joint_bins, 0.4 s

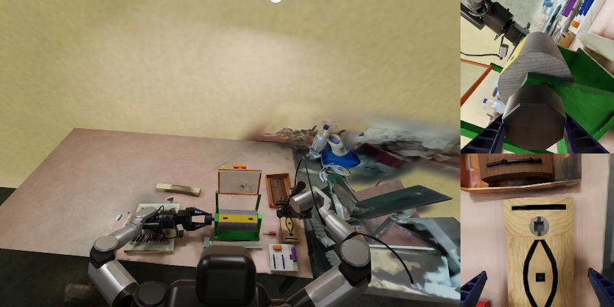R joints 61 -133 -71 -94 -108 66 -60, 446 -351 68, 29 -1 -96, -3 -100 0, 101. L joints 113 149 98 -81 17 -64 98, 405 72 105, 0 -100 1, -45 -1 -89, 54. Camera -91 -22 1077, 70 -1 -71, 2 -100 3

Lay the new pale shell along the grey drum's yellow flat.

128 133 129 121 128 130 130 251 128 128 128 128 128 128 128 73
